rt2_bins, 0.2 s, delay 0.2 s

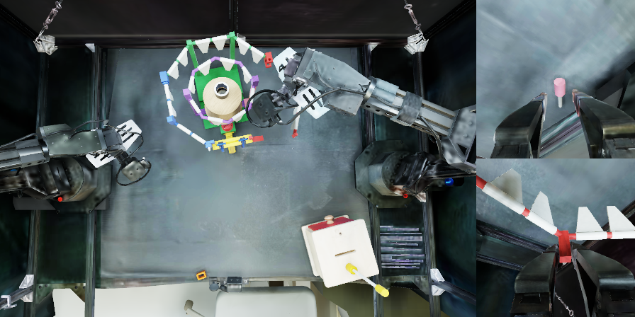R 197 -167 228, 15 -22 -97, 84 55 0, 12. L 108 329 39, 11 11 -99, -64 77 1, 28. Camera -20 6 857, 9 -2 -100, -1 -100 2

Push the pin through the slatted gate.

0 128 128 128 128 128 128 255 129 128 125 128 128 128 137
